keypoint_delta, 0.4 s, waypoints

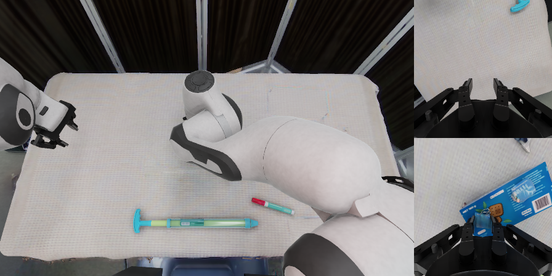R -14 783 322, 0 100 1, 39 1 -92, 30. L -399 644 262, 0 100 0, -36 0 -93, 44. Camera 870, 1 93 37, 100 -1 0

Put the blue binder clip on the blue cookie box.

R501500497512500469489499525 L500500501501499502498500493
